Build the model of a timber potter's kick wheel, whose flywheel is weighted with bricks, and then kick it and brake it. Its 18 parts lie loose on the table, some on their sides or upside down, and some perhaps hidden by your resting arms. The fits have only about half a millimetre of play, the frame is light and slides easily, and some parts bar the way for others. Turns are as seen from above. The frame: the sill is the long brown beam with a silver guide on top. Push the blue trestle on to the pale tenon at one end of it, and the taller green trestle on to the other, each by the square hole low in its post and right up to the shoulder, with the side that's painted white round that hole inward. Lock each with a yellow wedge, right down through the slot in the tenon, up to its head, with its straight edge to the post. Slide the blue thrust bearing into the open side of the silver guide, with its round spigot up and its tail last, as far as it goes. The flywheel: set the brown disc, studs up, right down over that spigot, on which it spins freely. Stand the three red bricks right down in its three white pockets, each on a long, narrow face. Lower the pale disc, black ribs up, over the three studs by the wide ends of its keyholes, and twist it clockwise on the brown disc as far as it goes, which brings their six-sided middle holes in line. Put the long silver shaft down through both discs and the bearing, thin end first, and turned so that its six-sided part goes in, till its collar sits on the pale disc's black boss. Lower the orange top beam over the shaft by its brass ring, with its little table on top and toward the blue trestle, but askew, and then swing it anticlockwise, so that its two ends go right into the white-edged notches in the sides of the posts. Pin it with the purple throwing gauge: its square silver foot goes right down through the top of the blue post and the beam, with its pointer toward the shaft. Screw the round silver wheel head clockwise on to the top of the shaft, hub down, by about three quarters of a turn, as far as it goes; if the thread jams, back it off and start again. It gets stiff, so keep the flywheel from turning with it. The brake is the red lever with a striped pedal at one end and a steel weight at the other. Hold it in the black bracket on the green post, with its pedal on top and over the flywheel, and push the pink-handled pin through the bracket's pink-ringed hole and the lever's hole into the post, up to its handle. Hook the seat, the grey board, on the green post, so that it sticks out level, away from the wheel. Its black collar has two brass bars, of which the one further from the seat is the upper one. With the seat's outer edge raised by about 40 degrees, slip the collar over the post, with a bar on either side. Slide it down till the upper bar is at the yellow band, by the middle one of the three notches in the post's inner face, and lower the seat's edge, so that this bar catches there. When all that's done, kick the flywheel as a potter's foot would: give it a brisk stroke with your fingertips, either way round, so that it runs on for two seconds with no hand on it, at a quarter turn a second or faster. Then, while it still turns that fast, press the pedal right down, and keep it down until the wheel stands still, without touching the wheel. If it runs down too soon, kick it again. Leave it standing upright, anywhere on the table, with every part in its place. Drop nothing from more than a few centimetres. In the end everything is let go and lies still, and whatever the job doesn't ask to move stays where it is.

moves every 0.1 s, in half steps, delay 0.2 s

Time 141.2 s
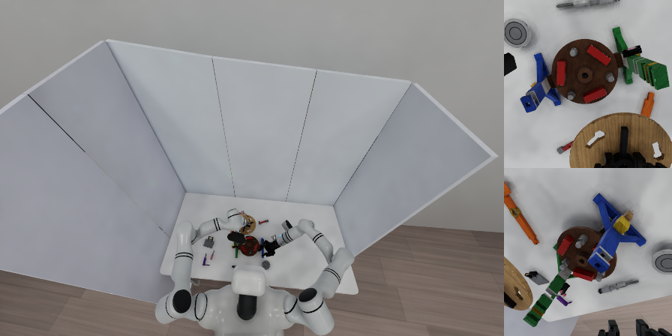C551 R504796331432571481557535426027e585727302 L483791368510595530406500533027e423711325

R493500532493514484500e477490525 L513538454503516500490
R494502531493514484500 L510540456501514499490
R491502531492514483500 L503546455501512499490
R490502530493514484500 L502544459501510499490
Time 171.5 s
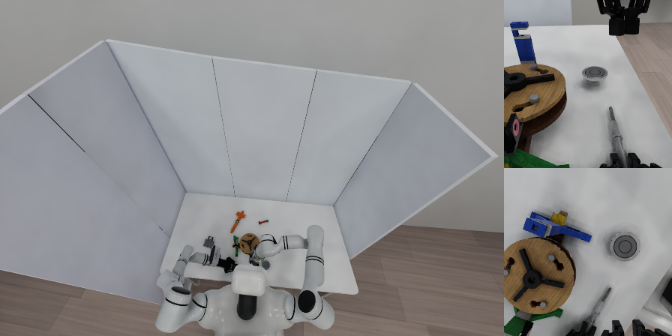C551 R491804316478597497542506409018e562715321 L468834320581558492491500400014e403751286

hold
hold
L500470500
L501438501499498501490
L498420510497492506490
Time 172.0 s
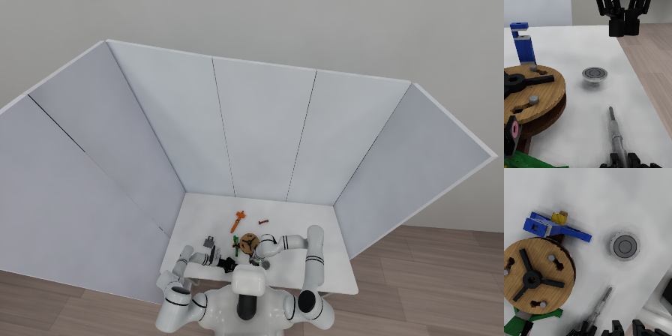C551 R491804316478597497542506409018e562715321 L469832320581558492491499400014e401751284

L498418516494488511490
L505418523494486511490
L508420528494486511490
L515424536496484513490
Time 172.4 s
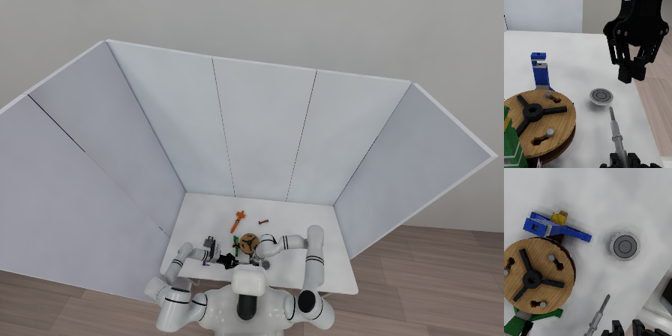C551 R491804316478597497542506409018e562715321 L470814323579562496500493400014e392747279

L519424543496484513490
L523426547494484511490
L526430553496484513490e506480555
L533436557496482513490e518480564
